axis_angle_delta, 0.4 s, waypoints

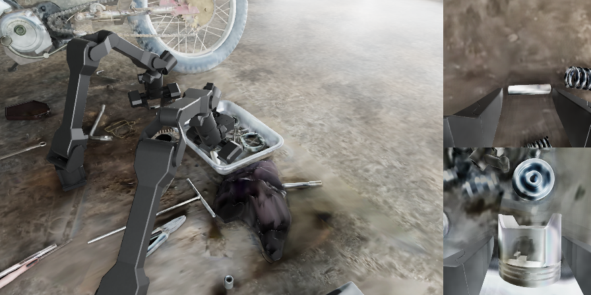R 411 115 26, 33 6 -94, 23 -97 2, 63. L 357 522 15, 7 43 -90, 99 -12 1, 48. Camera 18 -579 673, 40 69 -61, 87 -50 0

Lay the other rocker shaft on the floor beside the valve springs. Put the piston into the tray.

right position: 0.0 0.0 0.4; rotation: -0.10 0.93 -0.36 0.1; gripper: 6.0
left position: 0.0 0.0 0.4; gripper: 4.9
